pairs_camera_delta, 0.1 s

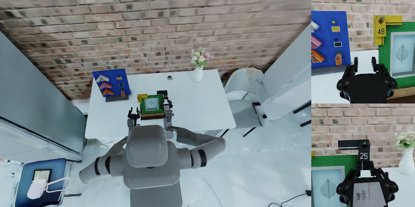R 73 -29 1153, -7 -97 22, 100 -7 2, 21. L -157 44 1188, 4 -95 31, 100 3 -3, 34. Camera 1220, -1 -47 -88

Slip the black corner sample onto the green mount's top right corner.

R: position x=+0 y=+2 z=+4 rotation rx=+0.7 ry=-0.7 rz=-0.7 grip=-21 | L: position x=+0 y=+0 z=+0 grip=+1
